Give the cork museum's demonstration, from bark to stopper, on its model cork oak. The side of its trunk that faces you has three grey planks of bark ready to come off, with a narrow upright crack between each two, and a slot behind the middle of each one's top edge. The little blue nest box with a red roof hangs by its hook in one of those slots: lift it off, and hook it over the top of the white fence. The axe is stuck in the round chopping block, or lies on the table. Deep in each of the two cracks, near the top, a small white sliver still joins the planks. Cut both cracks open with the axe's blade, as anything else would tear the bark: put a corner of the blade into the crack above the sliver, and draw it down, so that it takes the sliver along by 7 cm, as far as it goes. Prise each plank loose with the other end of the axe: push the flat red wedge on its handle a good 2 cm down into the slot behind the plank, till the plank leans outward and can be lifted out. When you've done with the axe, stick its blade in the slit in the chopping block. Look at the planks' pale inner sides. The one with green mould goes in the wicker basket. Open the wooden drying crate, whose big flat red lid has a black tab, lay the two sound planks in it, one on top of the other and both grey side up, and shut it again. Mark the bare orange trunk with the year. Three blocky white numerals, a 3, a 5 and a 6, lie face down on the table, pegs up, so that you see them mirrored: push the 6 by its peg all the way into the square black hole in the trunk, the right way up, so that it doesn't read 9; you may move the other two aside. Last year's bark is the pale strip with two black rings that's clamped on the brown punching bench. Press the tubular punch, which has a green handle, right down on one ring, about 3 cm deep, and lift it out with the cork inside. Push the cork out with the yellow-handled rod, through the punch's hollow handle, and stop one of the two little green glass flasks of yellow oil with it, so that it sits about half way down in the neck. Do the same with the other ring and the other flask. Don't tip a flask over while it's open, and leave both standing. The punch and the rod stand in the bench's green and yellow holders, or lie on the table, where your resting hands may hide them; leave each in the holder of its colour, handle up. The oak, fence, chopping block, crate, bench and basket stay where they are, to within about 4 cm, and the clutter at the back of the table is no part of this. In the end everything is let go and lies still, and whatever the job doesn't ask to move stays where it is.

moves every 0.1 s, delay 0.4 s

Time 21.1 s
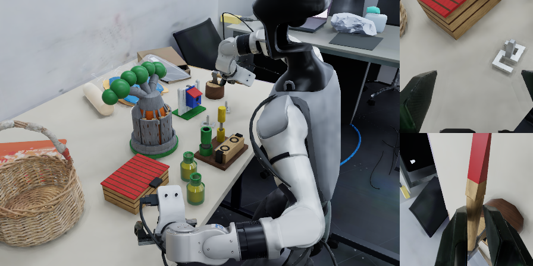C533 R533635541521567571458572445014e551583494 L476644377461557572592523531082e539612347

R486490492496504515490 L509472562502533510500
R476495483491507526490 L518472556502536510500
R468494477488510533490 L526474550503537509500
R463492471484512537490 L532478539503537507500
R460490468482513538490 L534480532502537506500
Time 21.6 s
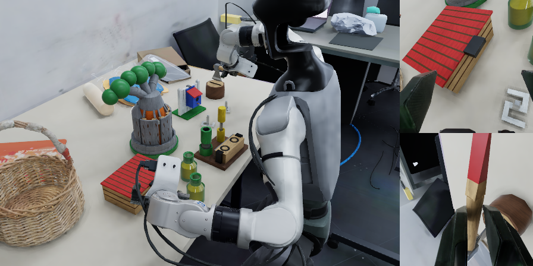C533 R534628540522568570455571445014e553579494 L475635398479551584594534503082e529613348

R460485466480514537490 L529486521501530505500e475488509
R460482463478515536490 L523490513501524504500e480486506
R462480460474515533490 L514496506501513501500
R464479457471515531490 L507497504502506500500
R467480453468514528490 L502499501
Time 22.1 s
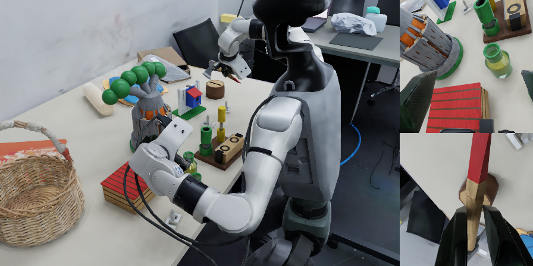C533 R524626531499586552421531447014e561576495 L485623419519547586576548457082e514612354

R471480451465514525490 L500498500e497488496
R474480448463513521490 L499498500e496486495
R476479448461512519490 L499498500
R478477448460511517490e508506500 L500498502
R479476450459510516490e508507501 L499498501
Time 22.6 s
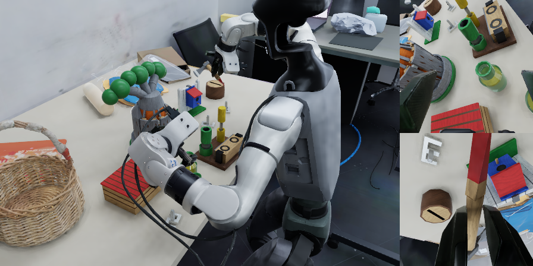C533 R513621514471594519408478468014e567575495 L490621421532547582567550446082e510609355

R479471451459509515490 L499498501
R480468452459508514490 Le497490497
R482470455458508512490 Le498489497
R484471459458509510490
R485470461458508509490
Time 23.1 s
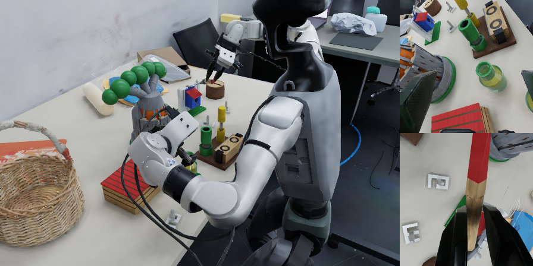C533 R507617495454585474411455510014e571577495 L490621421532547582567550446082e509606354

R486470462457507508490
R488470465458505507490
R490470467458504506490
R487474475468503506490
R484479482477502505490
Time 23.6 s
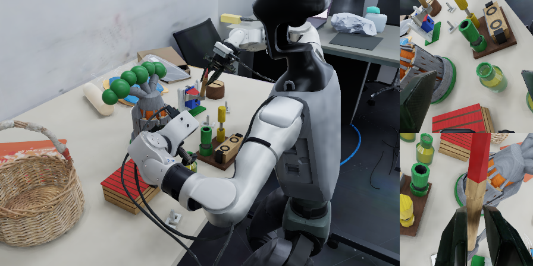C533 R502609478441553439419466548014e572579496 L490621421532547582567550445082e509604354

R487484490488501505490 Le498493499
R493487496495500504490 Le499493499
R496489499498501503490
R496489498499500503490
R496489498499500504490
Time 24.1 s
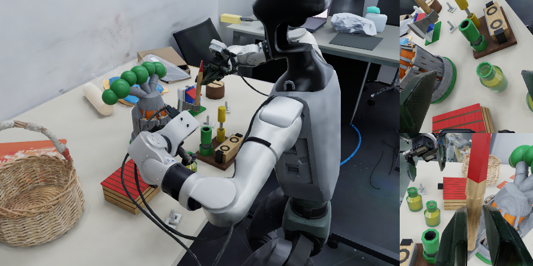C533 R498603467436519425423492563014e571584496 L490621421532547582567550446082e509604353

R497489498499500504490
R497490498499500504490
R498493499
R499495499
R500498499
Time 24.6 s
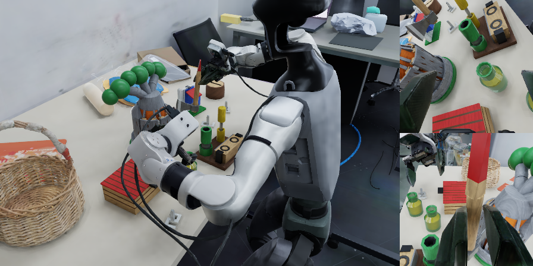C533 R498602467436517425424493564014e570584496 L490621421532547582567550445082e508602353

hold
hold
hold
hold
R500502499
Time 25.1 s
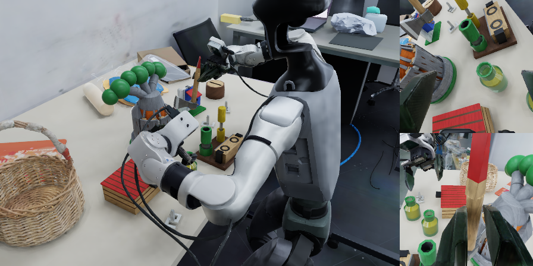C533 R497600467435514425424491564014e570584496 L490621421532547582567550446082e508602353

R499503498498499500490
R499503499
R500503501
R496503502
R493504501
R489504501
R489504501
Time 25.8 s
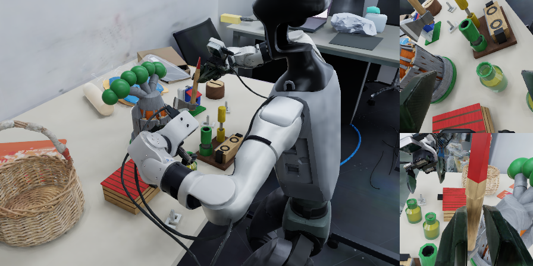C533 R497600466436512424423492563014e569585496 L490621421532547582567550446082e508602353

R493504501
R497504502
R499512502
R499520502
R499526502
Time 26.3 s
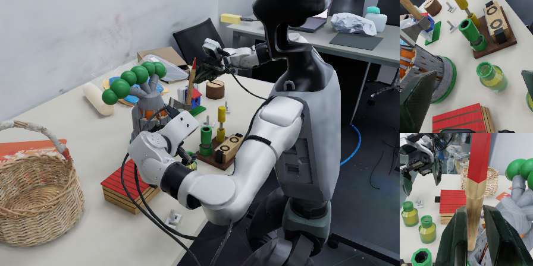C533 R493600465436511424423492563014e566587496 L490621421532547582567550446082e508602353

R499533503502502496490
R499539505502504493490
R498546506502504491490
R498551507502505488490
R499557508503505486490
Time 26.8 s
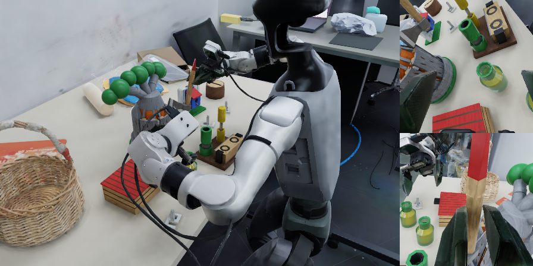C533 R493601465438506422422487561014e565590496 L490621421532547582567550446082e508602353

R500500500500500500490
R500500500500500500490
R503487498
R500503499
R500502500
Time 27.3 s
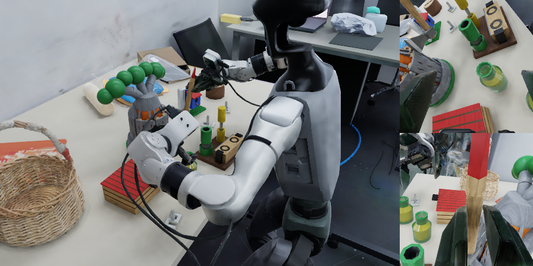C533 R493609465437506423423488562014e563594495 L490621421532547582567550446082e508602353

R500502500
R505495499 L500503503503501505500
R510487499 L500505506507502509500
R511485498499501496490 L495513515506498519500
R508487497498502493490 L490518521504493526500
R500491500498498494490 L488502505495493519500
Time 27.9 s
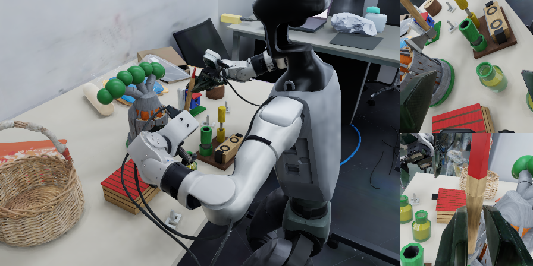C533 R493607465437505422423486562014e564593496 L490621421532546583567551446082e508602353

R494493504497494497490 L486481486488495509500
R493497506498495499490 L490475475486498503500
R496499507 L497478475489502501500
R500499503 L500488485495503501500
L499492494
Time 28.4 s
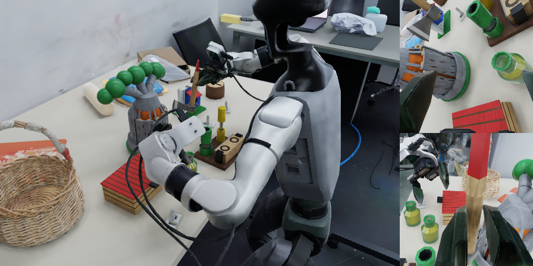C533 R496601464438507422421491561014e567588496 L486623425515551584555567450082e509604353

L499497499
hold
hold
hold
hold
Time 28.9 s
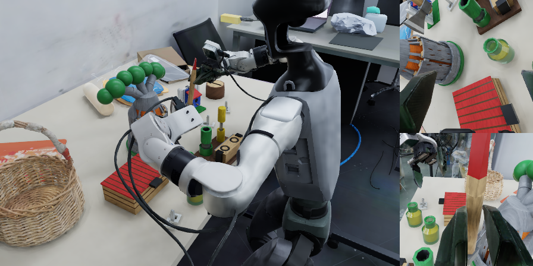C533 R494601466440507420420493560014e565589496 L485617418516562577552561440082e509594351

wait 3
R499501501
R499501501501501500490
hold
hold
R496503498
R492504498
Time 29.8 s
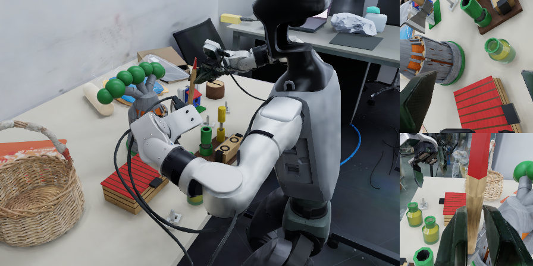C533 R494601466440507420420493559014e565589496 L485616418515561577552562441082e509595351

R489504499
R488504500
R492504500
R496504500
R499511500
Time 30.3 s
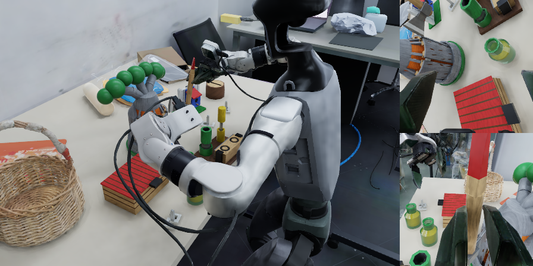C533 R493601465440506420420492559014e563590496 L485616418515561577552561441082e509595351

R500519500
R500524500
R501526500
R501526501
R502527501
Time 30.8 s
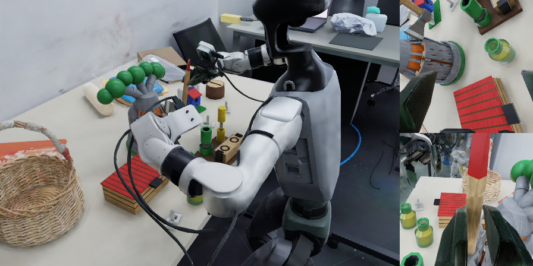C533 R490603465440507421420492560014e561592495 L485616418515561577552561441082e509595351

R502530500
R502531500
R502529501
R503530501
R503522500
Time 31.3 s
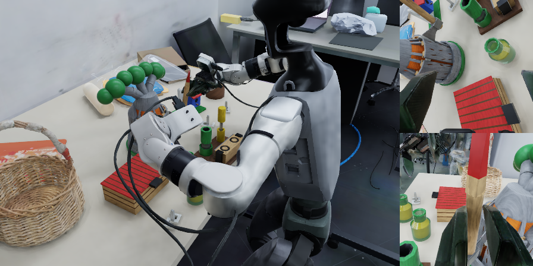C533 R489611465439505421421491560014e559598494 L485616418515561577552561441082e509595351

R502514500
R503508500
R502508500
R502508499
R502508499
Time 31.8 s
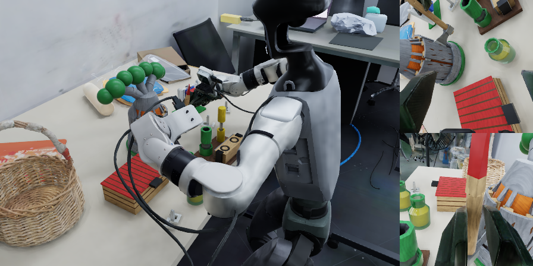C533 R490620466439505421421491560014e556603491 L485616418515561577552561441082e509595351

R502507499
R502507499
R506496500
R510486501
R515474500499500498490
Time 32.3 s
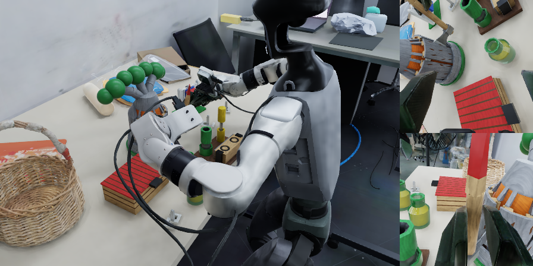C533 R490620466440505421420490560014e557603492 L485616418515561577552561441082e509595351

R515464498497500502490
R512469481497504506490
R508479466499508509490
R505485458501509512490
R502486459502510513490
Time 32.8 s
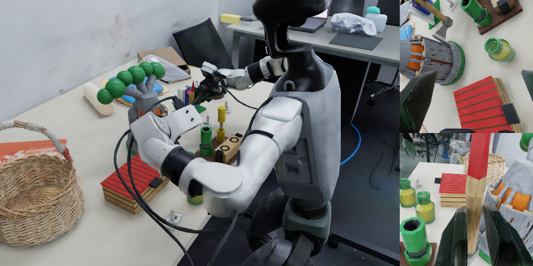C533 R494617467439510422421493561014e561599494 L485616418515561577552561441082e509595351

R498486460502514516490
R496486460502517517490
R493489461500521518490
R491492464500523517490
R489494471499524514490
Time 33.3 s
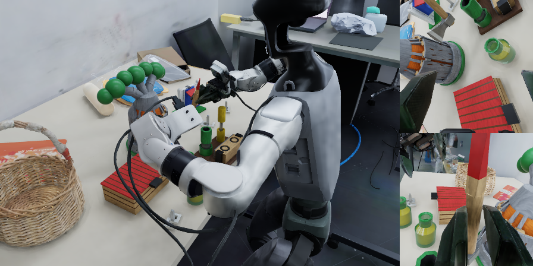C533 R496611455426504433433484573014e568595495 L485616418515561577552561441082e509595351

R488494477499525511490e482540477
R487493483498525506490e480538473
R486489486497526503490
R485484492495526499490
R485484494494524496490
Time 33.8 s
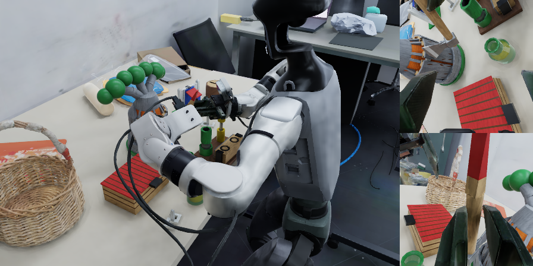C533 R491610440408487462466474590014e563607490 L485616418515561577552561441082e509595351

R487485498493520494490
R489487501493516493490
R490486503491515491490
R490484502490514489490
R489488506492511490490
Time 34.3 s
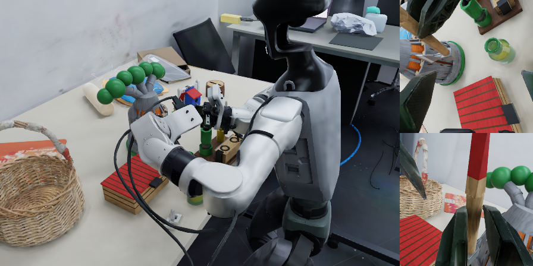C533 R483607434401488500503480598014e551620476 L485616418515561577552561441082e509595351

R489494511495507492490e491500480
R494497509497504496490e498502489
R498496502
R500495500
R501495497
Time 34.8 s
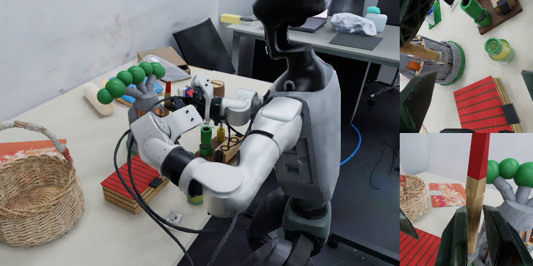C533 R477602436403503522522488597014e541622463 L485616418515561577552561441082e509595351

R501494496499498502490
R501494496499499502490
R501495496
R501496497
R501497499
R501498498
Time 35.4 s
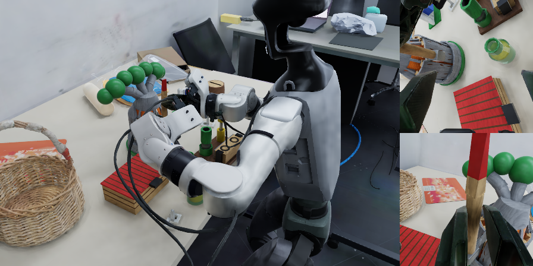C533 R476602438403508525524489596014e541622461 L485616418515561577552561441082e509595351

hold
hold
hold
hold
R498501504499499500490
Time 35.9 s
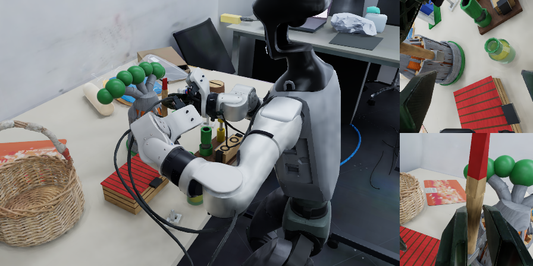C533 R476601437403506524523490597014e541622460 L485616418515561577552561441082e509595351

R497501507497499500490
R495501509
R495502509
R496503507
R498504504
R499512501
R499520501
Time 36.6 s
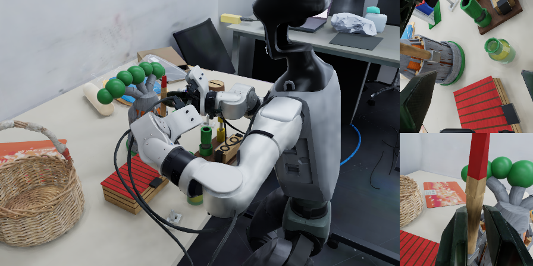C533 R475600439403505524523492597014e541622462 L485616418515561577552561441082e509595351

R499525501
R499526500
R499528500
R499527500
R499527500
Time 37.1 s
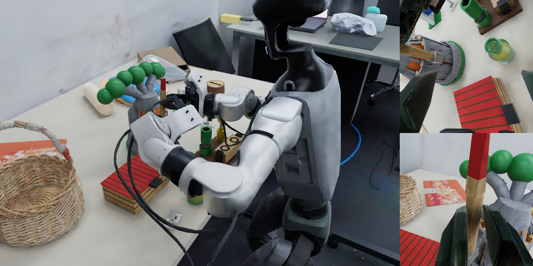C533 R475604441403506524523493597014e543623463 L485616418515561577552561441082e509595351

R500527501501500498490
R500528501
R500528501
R500520501
R501511501
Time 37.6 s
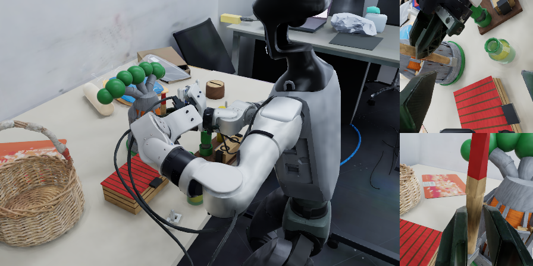C533 R474614441403506524523493597014e548626464 L485616418515561577552561441082e509595351

R501508501
R501508501
R501508501
R502507501
R502507501
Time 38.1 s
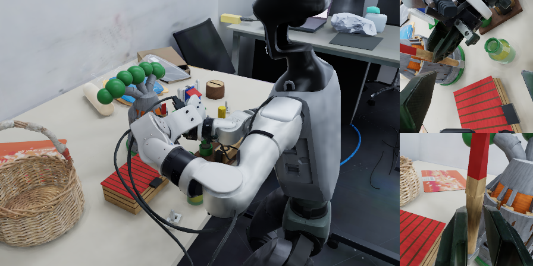C533 R474620441403505524523493597014e550627464 L485616418515561577552561441082e509595351

R501507501
R501506501
R501505501 L490499507502496503500
R501505501 L479498515504492506500
R501505501 L459499525504485514500
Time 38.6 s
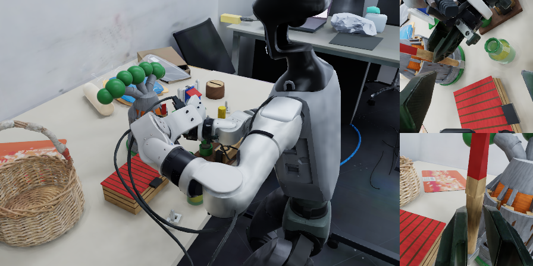C533 R474620440403505523523493597014e551627464 L485616418515561577552561441082e509595351

R501504500 L446501530502479520500
R501505501 L443501527499479528491
R501505501 L446501521495481533491
R501504500 L457499515494488538488
R501504500 L464496512494492541492
